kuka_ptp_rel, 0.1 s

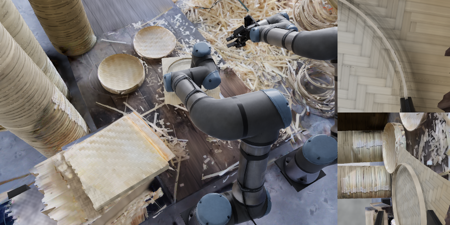R joints -105 -133 -81 -73 164 -18, 700 -303 168, 17 95 -26, -5 -26 -96, 49. L joints -103 -111 -103 -56 90 92, 536 -8 96, 1 0 -100, -96 27 -1, 2. Camera -120 488 1216, 47 -25 -85, -47 -88 0

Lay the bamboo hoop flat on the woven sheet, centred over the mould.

R: GRIP(49.9)
L: PTP_REL {A1 -0.01, A2 -0.01, A3 -0.05, A4 0.09, A5 0.01, A6 -0.03}
L: GRIP(30.3)
